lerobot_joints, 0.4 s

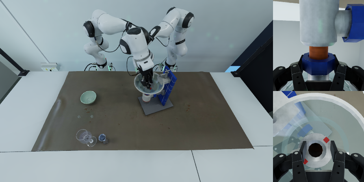R joints 32 21 6 -74 6 116 -27, 578 75 310, 18 32 -93, 90 -44 2, 50. L joints -55 5 3 -125 102 118 47, 575 72 228, 96 23 -18, -24 97 -1, 60. Camera 1044 -33 878, -59 3 -81, 2 100 2
{"right_j1.pos": 31.6, "right_j2.pos": 21.2, "right_j3.pos": 6.1, "right_j4.pos": -74.1, "right_j5.pos": 5.7, "right_j6.pos": 115.8, "right_j7.pos": -26.9, "right_grip.pos": 57, "left_j1.pos": -55.2, "left_j2.pos": 5.4, "left_j3.pos": 2.9, "left_j4.pos": -125.1, "left_j5.pos": 101.8, "left_j6.pos": 118.4, "left_j7.pos": 47.4, "left_grip.pos": 69}

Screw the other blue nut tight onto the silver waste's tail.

{"right_j1.pos": 31.4, "right_j2.pos": 20.4, "right_j3.pos": 6.2, "right_j4.pos": -78.6, "right_j5.pos": 6.3, "right_j6.pos": 117.6, "right_j7.pos": -27.2, "right_grip.pos": 57, "left_j1.pos": -58.6, "left_j2.pos": 17.3, "left_j3.pos": 1.1, "left_j4.pos": -111.6, "left_j5.pos": 87.3, "left_j6.pos": 99.3, "left_j7.pos": 50.3, "left_grip.pos": 23}
